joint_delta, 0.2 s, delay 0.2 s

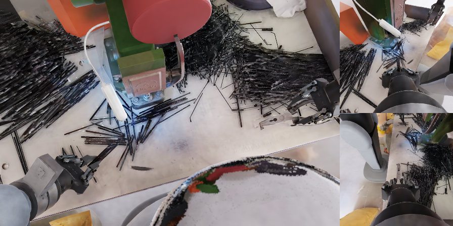R joints -136 12 80 117 14 -3 -62, 240 -319 63, -2 42 -91, 100 6 0, 43. L joints 90 -70 -49 -139 34 41 88, 255 171 70, 31 -46 -83, -84 -55 -1, 14. Camera 89 37 943, 26 -7 -96, -26 -97 0

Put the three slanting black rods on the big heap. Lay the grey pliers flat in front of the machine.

R494441466573527403586493 L416546483594441486500493
